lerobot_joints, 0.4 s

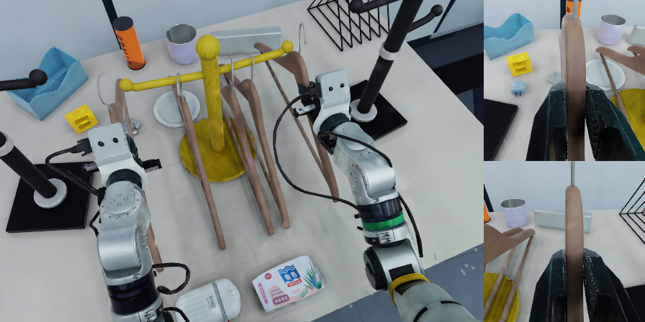R joints -51 -17 -9 13 14 40 -1, 485 -182 177, 99 2 -16, 2 -100 0, 12. L joints -53 20 8 3 -20 58 8, 468 160 183, 95 -2 -31, -1 -100 2, 12. Camera 82 75 697, 48 -16 -86, -31 -95 0
{"right_j1.pos": -50.6, "right_j2.pos": -17.2, "right_j3.pos": -9.1, "right_j4.pos": 12.7, "right_j5.pos": 14.1, "right_j6.pos": 40.4, "right_j7.pos": -1.4, "right_grip.pos": 14, "left_j1.pos": -53.4, "left_j2.pos": 19.5, "left_j3.pos": 7.5, "left_j4.pos": 3.5, "left_j5.pos": -19.5, "left_j6.pos": 58.5, "left_j7.pos": 8.5, "left_grip.pos": 14}

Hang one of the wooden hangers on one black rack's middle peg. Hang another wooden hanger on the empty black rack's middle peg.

{"right_j1.pos": -54.2, "right_j2.pos": -32.7, "right_j3.pos": -16.0, "right_j4.pos": -1.2, "right_j5.pos": 24.8, "right_j6.pos": 62.0, "right_j7.pos": 11.6, "right_grip.pos": 0, "left_j1.pos": -58.4, "left_j2.pos": 41.5, "left_j3.pos": 14.2, "left_j4.pos": -2.2, "left_j5.pos": -31.1, "left_j6.pos": 74.4, "left_j7.pos": -12.1, "left_grip.pos": 0}
